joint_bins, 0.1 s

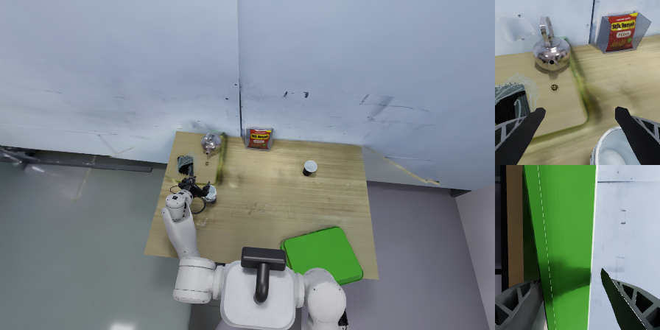R joints -156 -83 122 -77 -102 -33 -82, 38 -359 77, 99 16 -4, 4 0 100, 58. L joints 94 -84 -118 -117 27 52 -63, 454 305 166, 76 -21 -61, -25 -97 3, 82. Camera 12 48 1319, 43 2 -90, 9 -100 2

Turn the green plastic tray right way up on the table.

122 131 126 118 134 129 126 140 128 128 128 128 128 128 128 255
